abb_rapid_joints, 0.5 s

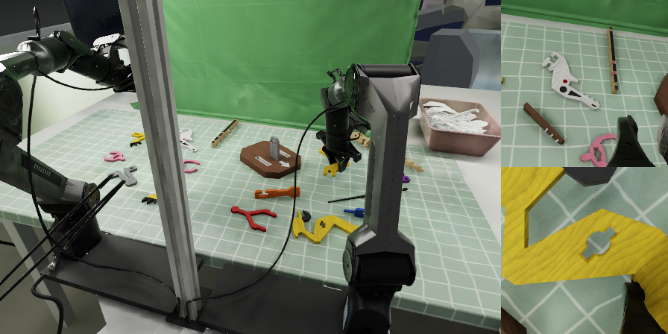R joints 16 113 -79 -16 48 66, 416 -218 54, 25 -13 -96, -62 -78 -6, 27. L joints 19 55 -47 -40 41 33, 302 299 264, 83 -16 -54, -6 -98 20, 22. Camera -390 -207 531, 81 25 -54, 29 -96 0
T_ROB_R: MoveAbsJ [16.3,112.7,-78.6,-16.2,48.2,65.6], vmax, fine, tool0;
T_ROB_R: g_MoveTo 26.8;
T_ROB_L: MoveAbsJ [18.7,54.7,-47.4,-39.9,40.6,32.8], vmax, fine, tool0;
T_ROB_L: g_MoveTo 21.9;

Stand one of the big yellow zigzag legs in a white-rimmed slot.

T_ROB_R: MoveAbsJ [22.6,107.2,-81.1,-14.4,44.5,62.6], vmax, fine, tool0;
T_ROB_R: g_MoveTo 0.0;
T_ROB_L: MoveAbsJ [11.5,55.6,-49.3,-51.1,38.1,33.2], vmax, fine, tool0;
T_ROB_L: g_MoveTo 22.2;
